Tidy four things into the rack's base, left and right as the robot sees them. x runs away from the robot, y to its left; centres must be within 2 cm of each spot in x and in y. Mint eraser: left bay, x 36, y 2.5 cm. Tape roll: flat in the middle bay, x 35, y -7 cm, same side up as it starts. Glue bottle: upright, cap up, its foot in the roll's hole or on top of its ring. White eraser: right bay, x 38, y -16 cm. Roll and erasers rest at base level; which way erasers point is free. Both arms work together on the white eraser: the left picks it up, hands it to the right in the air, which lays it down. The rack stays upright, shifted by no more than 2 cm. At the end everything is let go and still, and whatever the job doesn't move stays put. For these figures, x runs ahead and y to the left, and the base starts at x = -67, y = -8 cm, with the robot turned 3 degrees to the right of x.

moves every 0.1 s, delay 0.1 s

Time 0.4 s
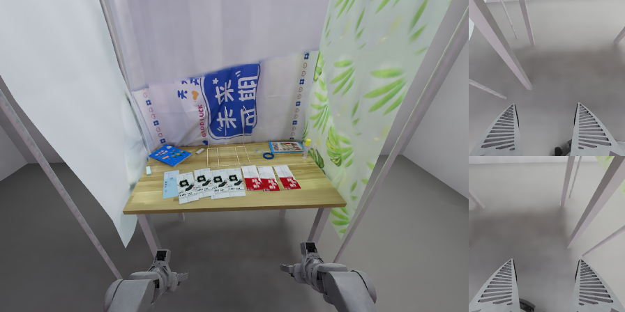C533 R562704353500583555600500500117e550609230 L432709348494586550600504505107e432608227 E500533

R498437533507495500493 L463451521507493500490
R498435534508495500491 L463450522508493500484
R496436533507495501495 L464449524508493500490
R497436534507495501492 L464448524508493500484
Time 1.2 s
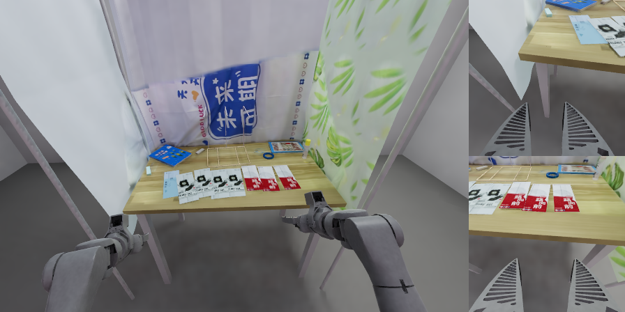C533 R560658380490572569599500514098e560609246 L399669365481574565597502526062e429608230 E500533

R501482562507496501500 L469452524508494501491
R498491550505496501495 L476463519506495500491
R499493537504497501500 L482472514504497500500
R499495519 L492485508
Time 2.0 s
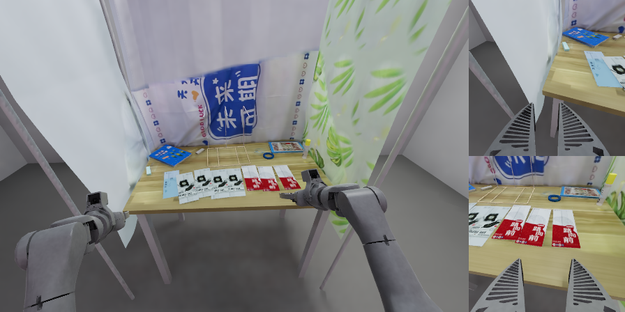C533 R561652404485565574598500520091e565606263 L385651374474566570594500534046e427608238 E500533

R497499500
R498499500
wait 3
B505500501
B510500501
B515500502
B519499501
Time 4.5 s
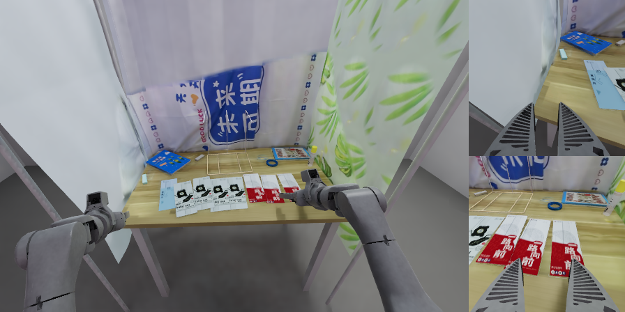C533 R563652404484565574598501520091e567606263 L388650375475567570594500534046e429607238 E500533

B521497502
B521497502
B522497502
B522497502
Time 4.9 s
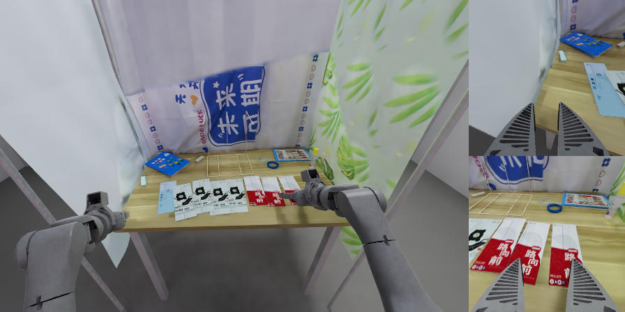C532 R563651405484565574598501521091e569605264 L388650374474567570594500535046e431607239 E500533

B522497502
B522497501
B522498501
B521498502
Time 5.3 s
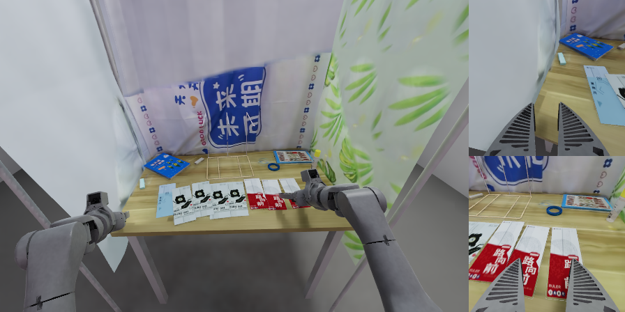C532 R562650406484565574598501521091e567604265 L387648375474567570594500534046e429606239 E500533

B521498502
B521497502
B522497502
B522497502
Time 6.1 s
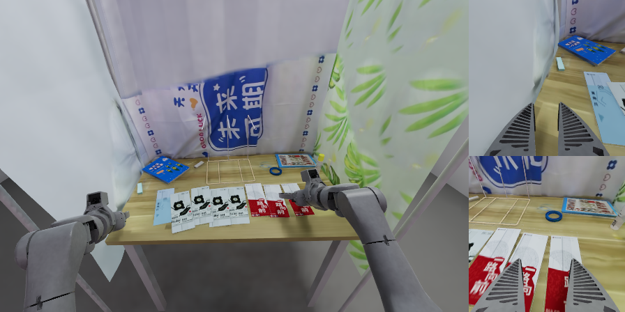C533 R563650406483565574598501522091e570604265 L389648374474567570594500535046e432606239 E500533

B522497502
B521497502
B521497502
B521498502
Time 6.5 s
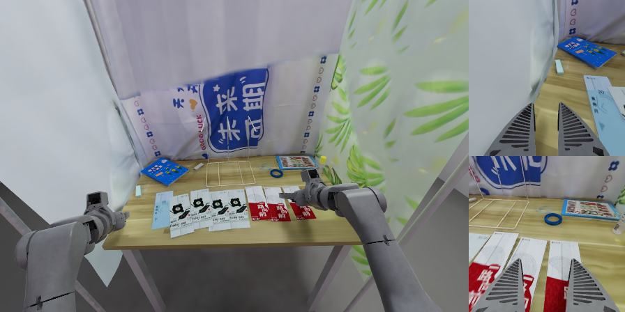C533 R561651408484565574598501521091e567605267 L387650377474567570594500535046e429607242 E500533

B521498502
B522498502
B522497501
B522497501
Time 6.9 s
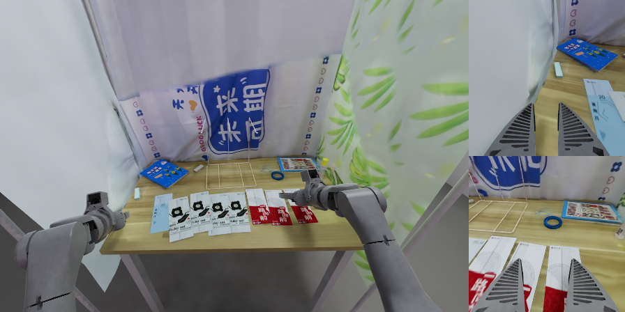C532 R563648405484565574598501521091e568602264 L388647375474567570594500534046e430604239 E500533

B522497502
B522497502
B522497502
B522497502
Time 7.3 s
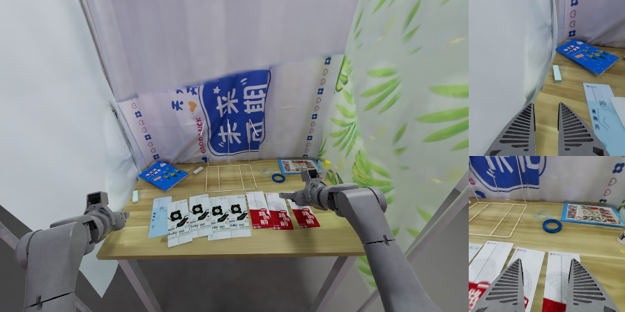C533 R562651404484565574598501521091e567605263 L388650373474567570594500534046e430607237 E500533

B521497502
B521498502
B521498502
B521498501
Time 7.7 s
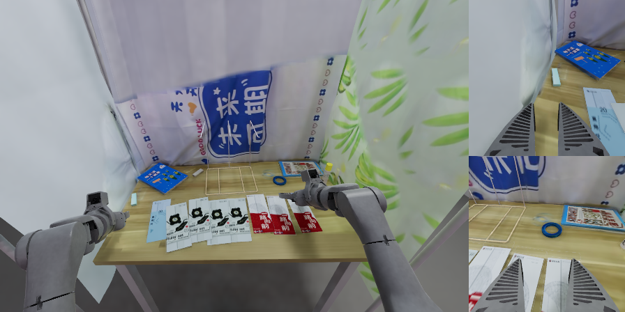C533 R561652407481565574597501524091e571606266 L387651371472567569593500538046e434608236 E500533

B522497501
B522497502
B522497502
B522497502
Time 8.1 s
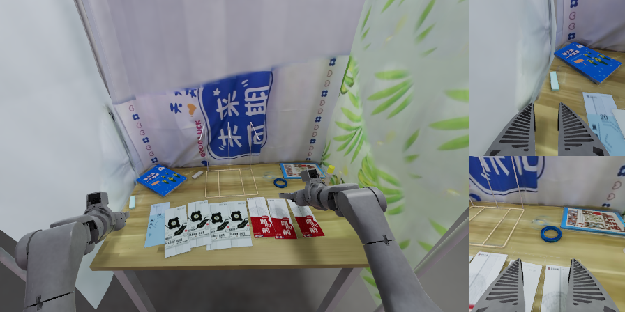C533 R561653408484565574598501521091e567607267 L387651377474567570594500535046e429609241 E500533

B522497502
B521498502
B521498502
B521498501
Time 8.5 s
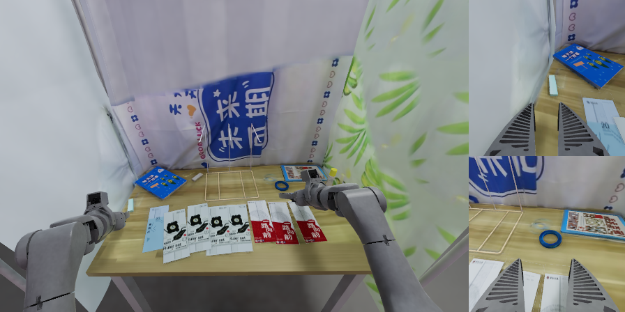C532 R559648404483565574598501522091e565602263 L385647372474567570594500535046e428604237 E500533

B521498501
B522498502
B522497502
B522497502
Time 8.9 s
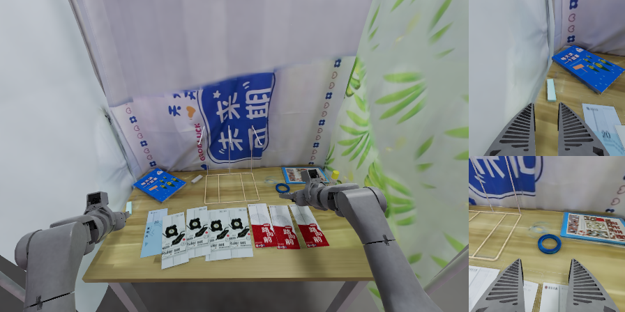C533 R560654405483565574598501522091e566608264 L385652373474567570594500535046e429609238 E500533

B522497502
B522498502
B522498502
B517498501
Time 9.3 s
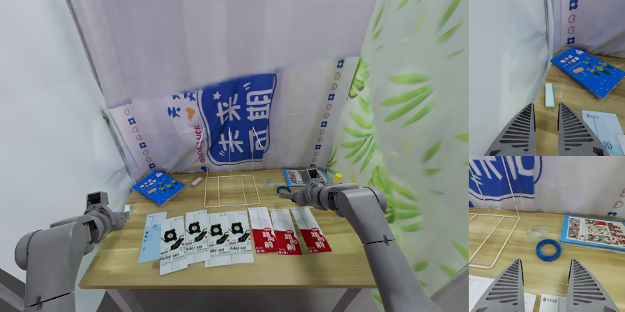C533 R563651407484565574598501521091e569605266 L389649376474567570594500535046e432607240 E500533

B512498501
B507498500
hold
hold
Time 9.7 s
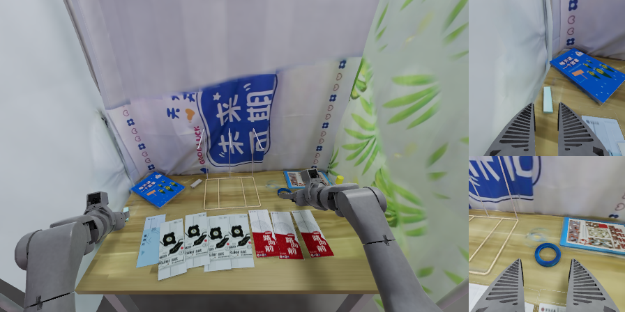C532 R564650408484565574598501520091e568604267 L389649379475567570594500534046e430606243 E500533

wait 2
R499503511499500499500 L496504510499499499500
R497507522497500499500 L493507520497499499500
R498509532496500499500 L490510529496499499500
R498510536496500498500 L488511532495498499500
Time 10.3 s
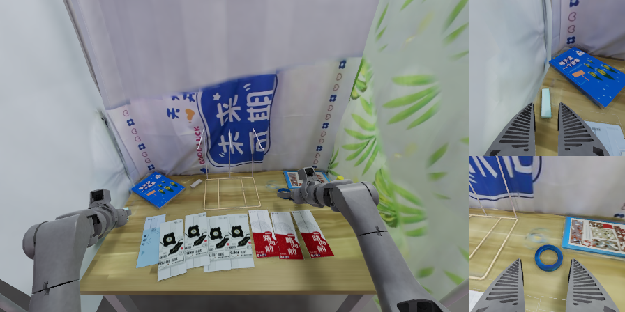C532 R562653413484567572598501521091e567602273 L388651384476569569594499534046e429605249 E500533

R499510525497501498500 L490511521497498499500
R500509512 L494509509
R501510503 L496510502
R502511501 L497511500
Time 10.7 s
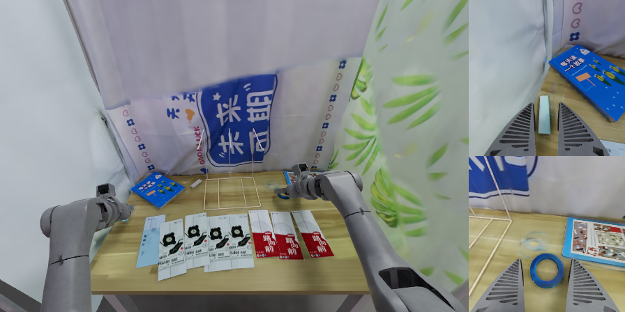C532 R562657421485570570598500520091e565597282 L386655391476571566594499535046e427603258 E500533

R502508500500500500465 L497508498499500501466
R501505499500500500465 L498505498499500501466
R501503498500500500483 L498502499500500501484
R502503498 L498502498500500500495
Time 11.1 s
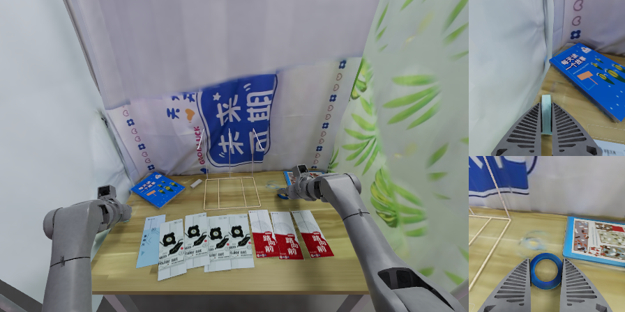C532 R561658422485569570598500520060e565598282 L386657392476571566594499535018e427603258 E500533

R502504498 L498502498500500500495
R502504498 L499502498500499500495
R502493498499500499507 L499492498499499501505
R502483498 L499482498
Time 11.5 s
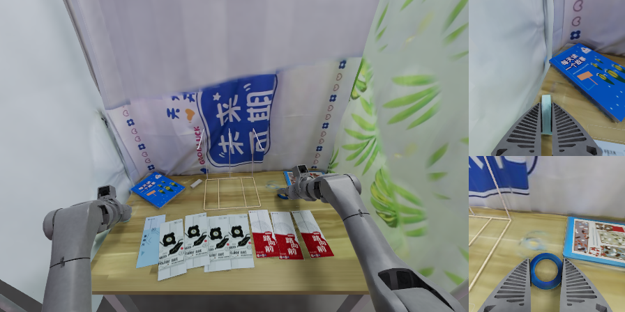C532 R561658421485570570598501521060e565598282 L386657391476571566594500535018e427603258 E500533

R502476500 L499476501
R501475503 L497476501
R501484503 L498485501
R501491503 L498493501
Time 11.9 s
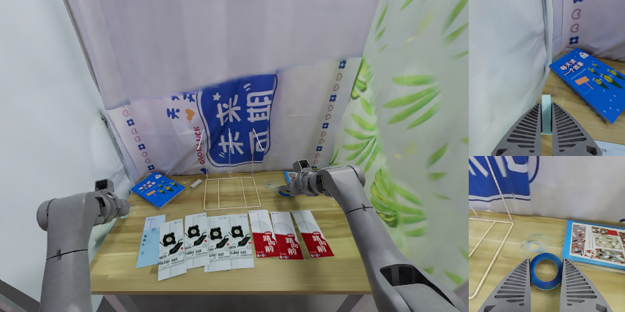C532 R562652420485570569598500521060e566597283 L386650391475572565594500535018e426603260 E500533

R501496502 L498498500
R501496502 L498498500
R501496502 L498498500
R500496502 L499498500
R500498501
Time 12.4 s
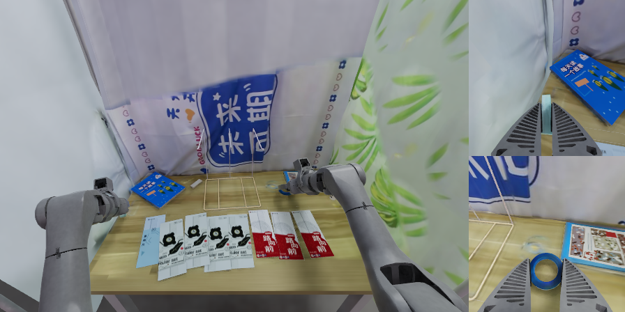C532 R562650421485570570598500521060e566597284 L386649391475572565593500535018e426603261 E500533

hold
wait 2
R491499499500499500500 L512500504500502499500
R482499498500497500500 L525500508
R466500496500494500500 L545500514501504500500
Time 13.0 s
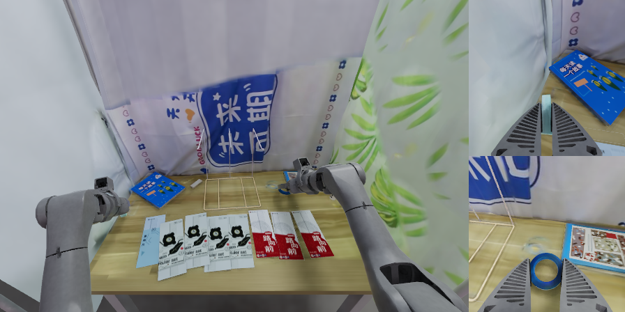C532 R561650421485570570598500521060e566597284 L386649391475572565594500535018e426603261 E500533

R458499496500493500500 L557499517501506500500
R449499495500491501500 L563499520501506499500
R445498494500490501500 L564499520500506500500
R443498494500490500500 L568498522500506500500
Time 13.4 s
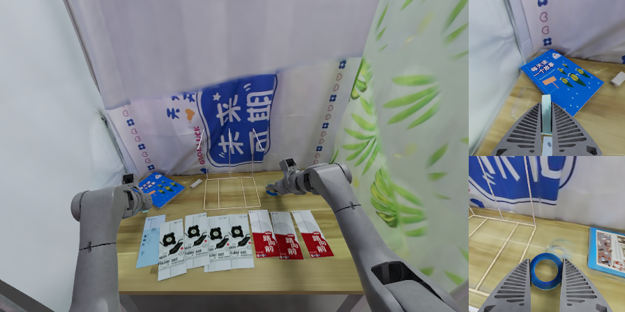C532 R543650419477570567595500532060e563597284 L410649398481572567596500527018e435604265 E500533

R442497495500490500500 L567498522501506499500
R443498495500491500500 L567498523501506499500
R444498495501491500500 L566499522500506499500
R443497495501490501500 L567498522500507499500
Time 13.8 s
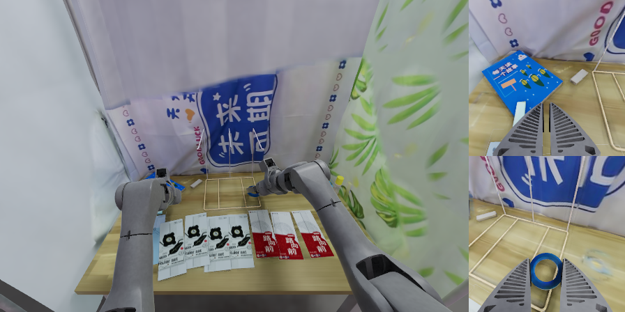C532 R521649417469570564590500544060e558596285 L437649406487572568598500519011e445603270 E500533

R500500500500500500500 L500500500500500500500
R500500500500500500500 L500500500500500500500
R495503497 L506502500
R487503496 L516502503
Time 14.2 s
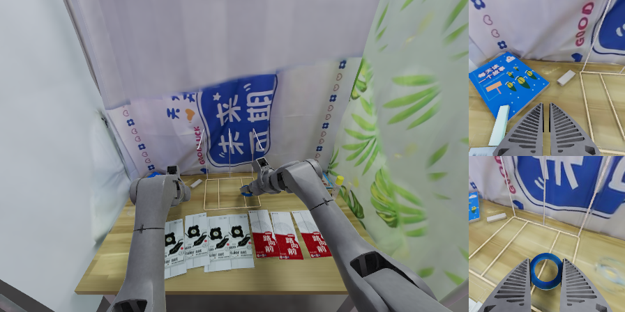C532 R515649416466570563588500547060e556595285 L444648409489572568599500516011e448602273 E500533

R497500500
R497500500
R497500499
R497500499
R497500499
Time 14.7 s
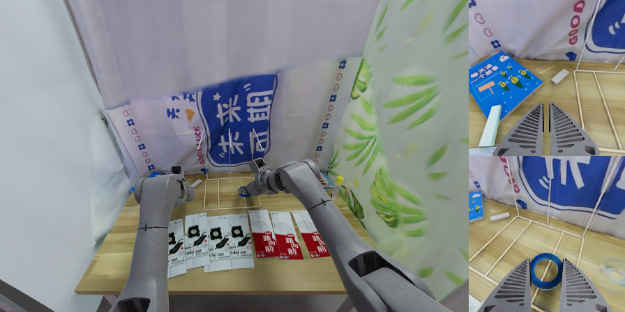C532 R514649416466570563588500548060e556595285 L447649409490572568599500515011e449602274 E500533

R497500499
R498501499
hold
hold
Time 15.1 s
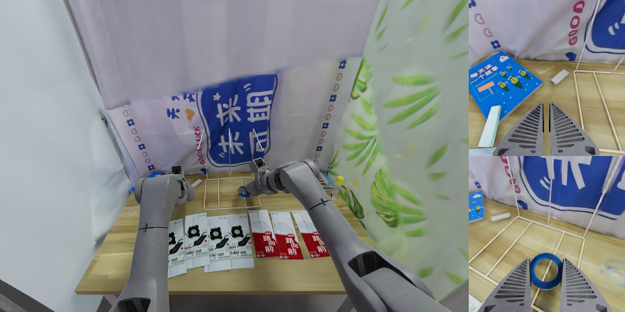C532 R513649416466570563587500548060e556595285 L447649409490572569599500515011e449602273 E500533

hold
R490501498500498500515 L494498495501500500526
R480501497500496500515 L488497490501499500526
R468500497500494501496 L478498482501498500518
R460499497500493501491 L475499476501499500506
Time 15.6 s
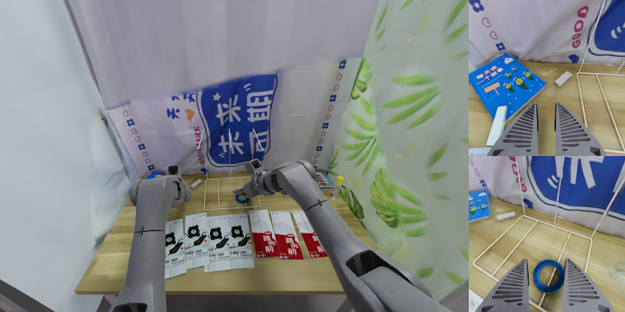C532 R509650415464570561586500551070e555595285 L444647408489571570599500516033e448603272 E500533

R468506498500495501488 L469499470502499501506
R481512500 L466498467502498501505
R493514500 L469499470502498500505
R498512500 L475500474502499500500e483503470
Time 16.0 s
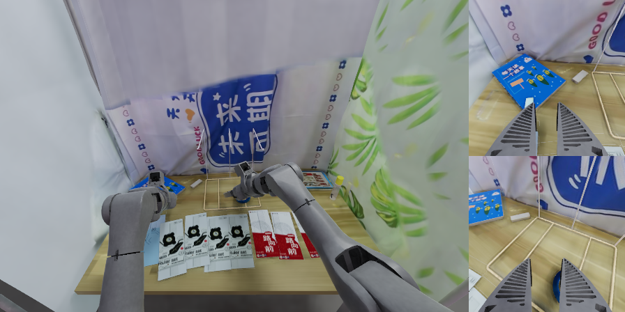C532 R497653414459570559582501557057e551594286 L429644398485568572598500520042e442606260 E500533

R501512500 L482500480e485502476
R502512500 L484500485
R502507500500500499526 L495501492
R502502501500500499526 L501503495
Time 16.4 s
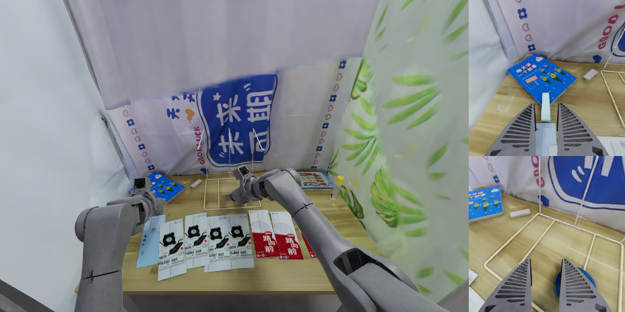C532 R496657414458570558582501557061e551594286 L422643391484566573598501521043e438607253 E500533

R502500502500500499518 L503502497
R503500502500500499506 L503502498
R502500501 L502502499
R503500501 L502501499
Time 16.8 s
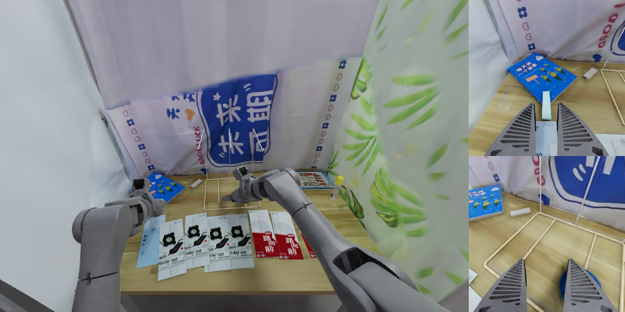C532 R496658414458570558582501557080e551594286 L422644391484567573598500521043e437607252 E500533

R503500501
R503499501
R502499501
R502499501
hold
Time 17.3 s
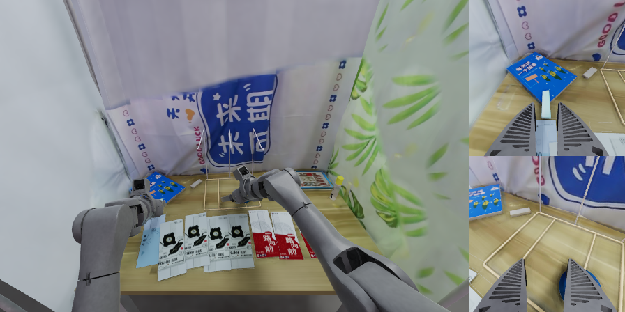C532 R496658414459570558582501557080e551594286 L422644390485567573598500521043e437607253 E500533

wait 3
R500490500 L498507508499499500500
R500479500 L496513515497499499500
R516476496502500501507 L494515522496499499500
R533478491503500502507 L492515523496499499500
R545492485503500502510 L494513515
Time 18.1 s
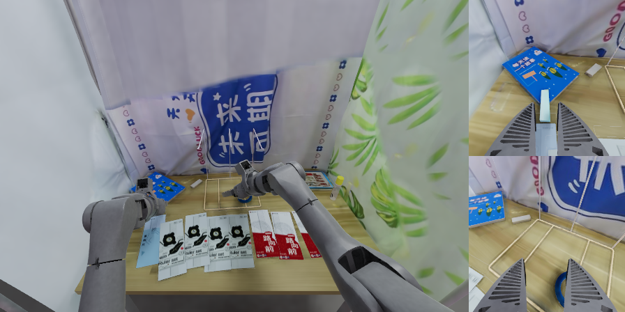C532 R500649413458569560582500557082e554595285 L422650395485571569598500521043e437606258 E500533

R546500482503500503508 L496508508
R536504485502500502508 L497507503
R525504487501500502506 L497508502
R510502493 L498505501
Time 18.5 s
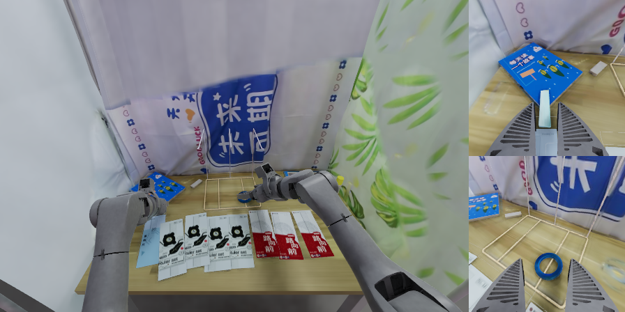C532 R516647408457565563582499557088e566600277 L421655398486572568598499521043e436605261 E500533

R503502496 L498501501
R498501498 L498499501501499501469
R498501498 L498499501501499501469
R497500498 L497499501500499501484
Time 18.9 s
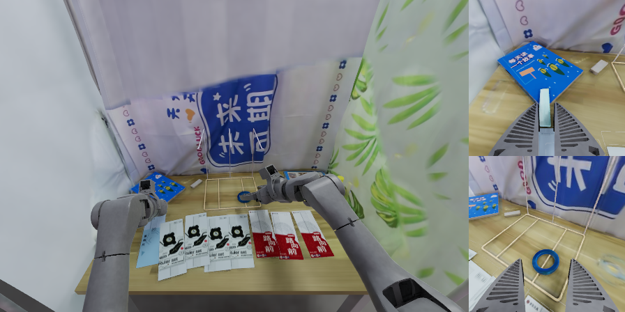C532 R518648407457565563582500557089e568601276 L421656398486572568598499521024e436605261 E500533

R498501498 L497499501500499501493
L498499500500500500493
L500500500500500500493
L500492500
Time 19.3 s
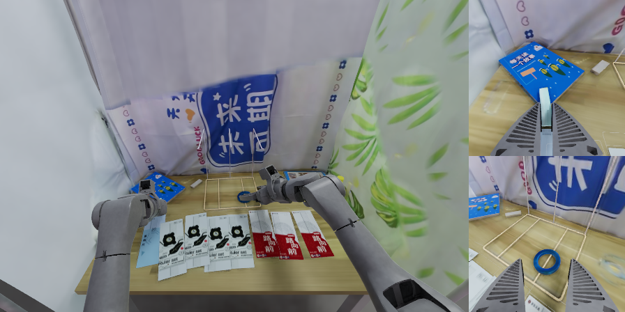C532 R518648407456564563582500557089e568601275 L421656398485571568598500522020e437605261 E500533

L499484500
L499479501
L499480501
L499488500
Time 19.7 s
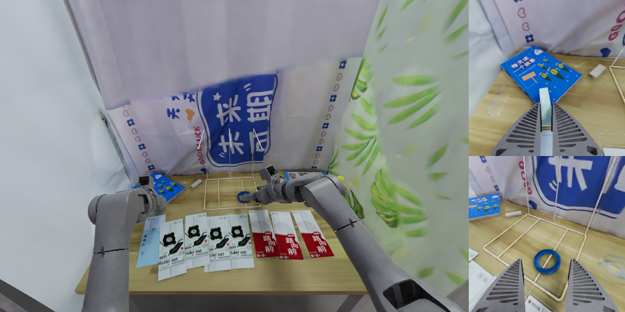C532 R518648407456564563582501557089e568601275 L421650398485571568598500522020e437605262 E500533

L499495500
hold
hold
R495506508498500498500 L510500503500501500490
R489512516496500497500 L522500507500503500490
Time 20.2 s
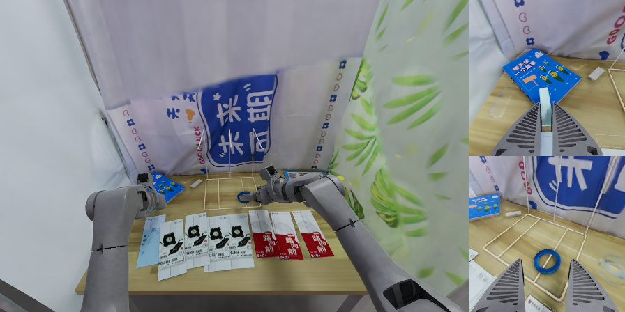C532 R518649407456565562582501557089e567600276 L421648398485571568598500522020e437605264 E500533

R487514521496500496500 L540500513500506500490
R490514522497500496500 L548500517501507500490
R493511515 L556499521501507499490
R497507508 L558499521500507500490
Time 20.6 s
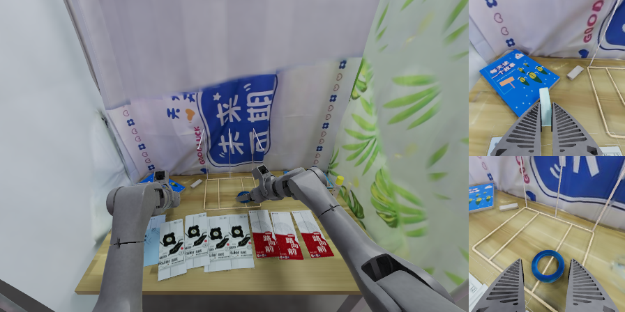C532 R513656413458570558582501557089e563596284 L437649403490572569599500514020e441604267 E500533

R500509503 L561498523500508500490
R500510502 L560498523501508500490
R500507500 L557499522501508500490
R500503500 L556499521501507499490
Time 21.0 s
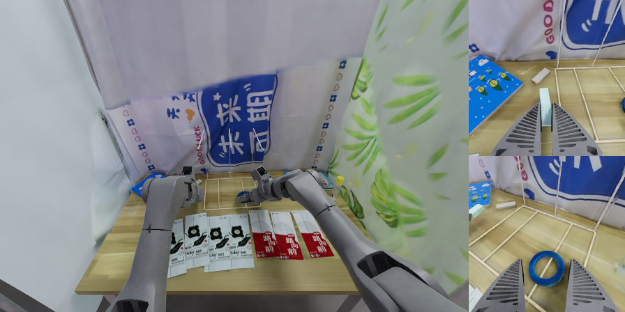C532 R513659414458570558582501557089e562596285 L462649410498572570600500502020e447602275 E500533

R500501501501500499467 L537507515501505500490
R500500501501500499467 L521516510e497497506
R500493500500500499480 L506518504e492499501
R500484500500500499491 L500514502
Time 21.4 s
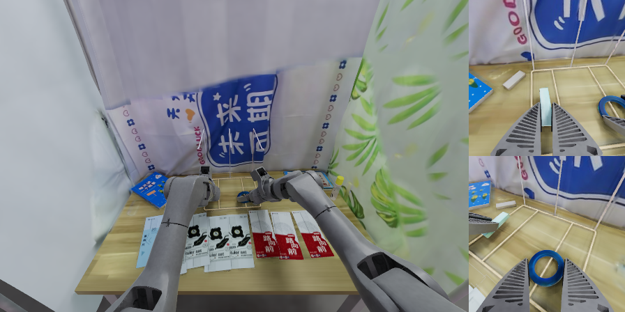C532 R513659414458570558582501557067e561596285 L475652415503571570600500496020e450600279 E500533

R500486501501500500491 L499511501
R501493502501500500491 L502513499
R502499501 L502509499500501499517
L503504499500501499517
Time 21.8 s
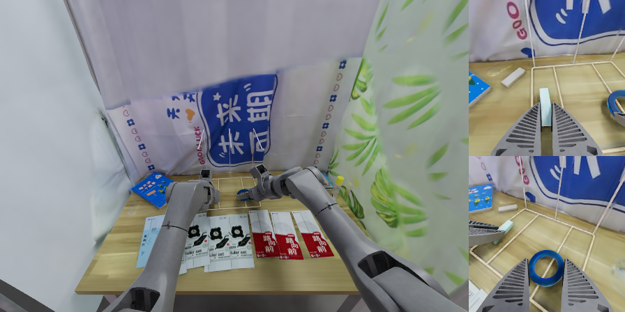C532 R513656414458570558582501557067e562596285 L474657416502571570600501497021e448600278 E500533

R501499501 L502501499500500499514
R501499501 L502501499
L502501499
L502501500
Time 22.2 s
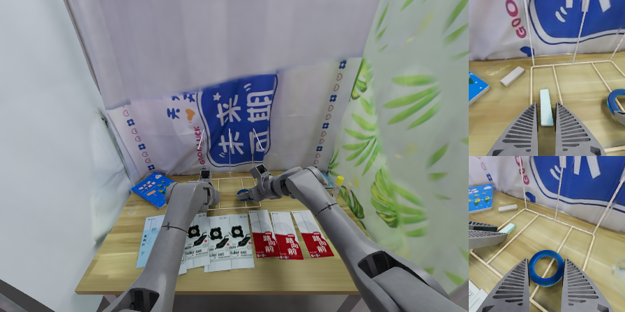C532 R513656414459570558582501557067e562596285 L475658416502571570600500496034e448600278 E500533

hold
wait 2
R491500500 L500488498
R481500499 L499475497
R471500498 L484471505501510500500
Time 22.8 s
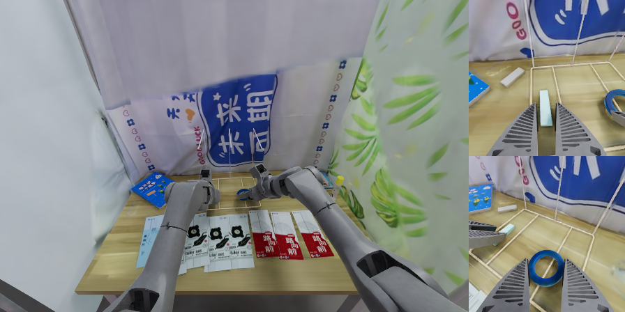C532 R511655414459570559582500557067e560596285 L475655415503571570600500497034e445600279 E500533

R467500497 L470472513502519500500
R470503497 L445483521503523503508
R474506497 L440493525503525503508
R485508499 L434498526504524503509
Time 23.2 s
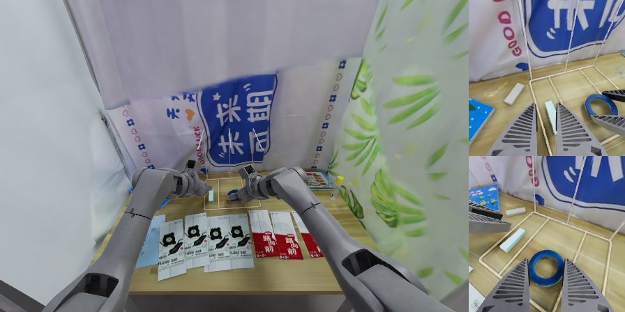C532 R501656414459570558582500557067e554595286 L468648420525569568595497469039e425592284 E500533

R492509500 L436495526504523502506
R497506501500501500518 L450494521503517501505
R498502500500501500518 L459491519503511501500
R498500499500500500514 L479493511502506501500
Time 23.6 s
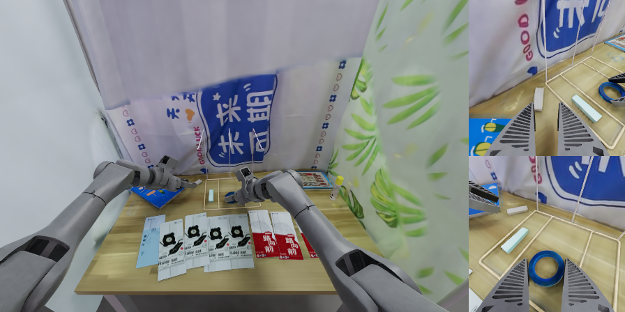C532 R498659414459570559582500557073e552595285 L450648427544567560582498442046e406574291 E500533

R500501499500500500505 L489494507
L497497502
L498500500
L498500500
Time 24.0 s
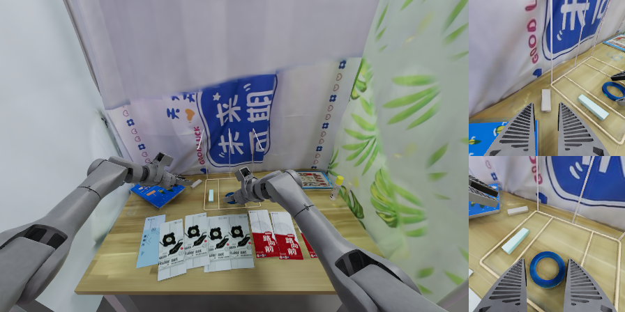C532 R498659414459570559582500557079e552595285 L446647429546566560580499440046e405570294 E500533

L498500500
hold
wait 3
R502488497
R505475493
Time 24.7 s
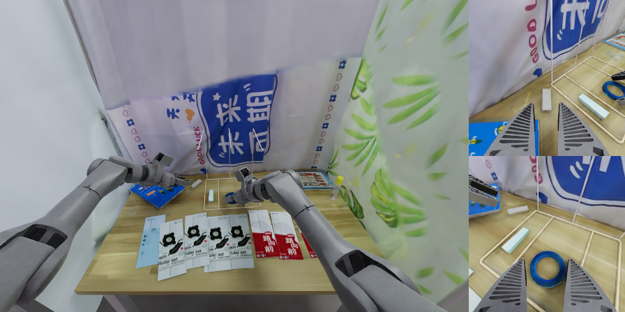C532 R498658413459570559582500557079e551595285 L446647429545566560580499440046e405570294 E500533

R524471493501509500500
R541473495502517501500
R549486495502523502495
R552496498502525503495
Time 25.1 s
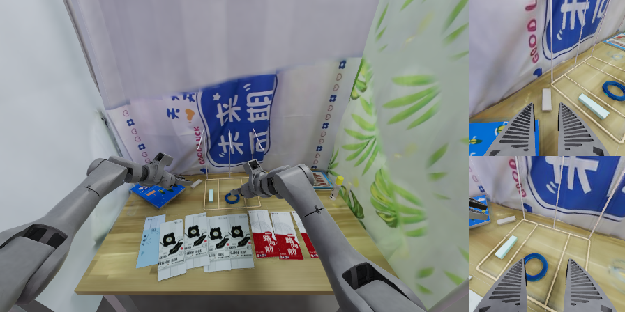C532 R508647413467568565589499546079e551597281 L446647429545566560580500440046e405570294 E500533

R551502498503526503491
R551501499504527502494
R549499500504527502492
R549498501504526502494
